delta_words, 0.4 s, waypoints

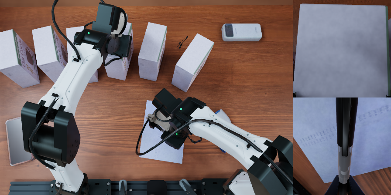R 85 842 133, -8 99 -13, 56 15 82, 10. L -102 741 435, 10 86 50, 97 2 -22, 62. Camera 911, -1 95 31, 100 1 0

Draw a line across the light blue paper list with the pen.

R left 5 down 27 away 13 tipnear 3 cw 14 tipright 16 close 10 L down 23 near 5 cw 1 tipright 1 close 42
